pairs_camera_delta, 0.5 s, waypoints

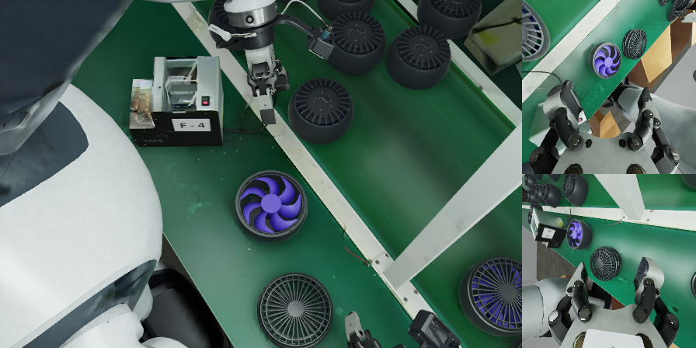R 168 245 841, 3 -43 90, 69 66 30, 88. L 18 -112 923, 20 83 51, -5 53 -84, 101. Camera 1025, 0 -40 -92

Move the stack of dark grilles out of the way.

R: position x=-14 y=+7 z=+10 rotation rx=+1.1 ry=-7.5 rz=+1.5 grip=-7 | L: position x=+15 y=+68 z=-29 rotation rx=-5.0 ry=-7.3 rz=+3.6 grip=-9
